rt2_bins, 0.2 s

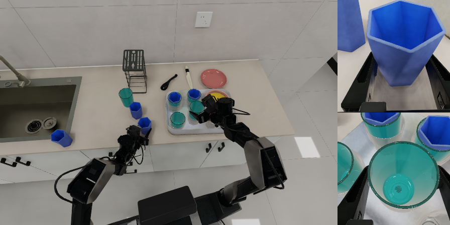R 405 -287 139, 82 35 -46, 40 -92 1, 72. L 418 -15 40, 74 -62 -25, -64 -77 -1, 59. Camera -3 -3 869, 49 -16 -85, -28 -96 2

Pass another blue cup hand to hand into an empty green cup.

0 128 128 117 128 126 128 180 128 128 137 128 128 128 211
